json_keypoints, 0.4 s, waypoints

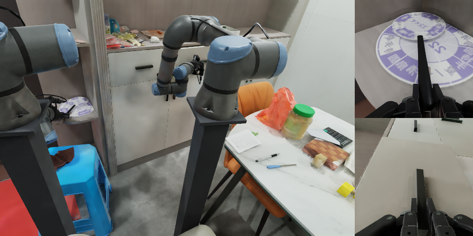R 776 -522 -119, 74 -67 -7, -14 -5 -99, 14. L 611 352 -408, 78 -23 -58, -28 -96 1, 21. Camera -565 -3 394, 78 -24 -57, -22 -97 11
{"right": {"points": [686.7, -442.0, -111.0, 778.1, -521.2, -102.2, 773.4, -523.0, -136.1]}, "left": {"points": [517.6, 380.2, -338.9, 605.7, 332.5, -408.1, 617.1, 371.4, -408.5]}}

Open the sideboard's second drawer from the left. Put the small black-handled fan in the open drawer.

{"right": {"points": [616.8, -467.8, -108.3, 707.2, -547.3, -106.1, 704.5, -548.3, -126.2]}, "left": {"points": [506.3, 387.2, -320.2, 597.5, 349.5, -389.3, 603.1, 368.7, -389.5]}}
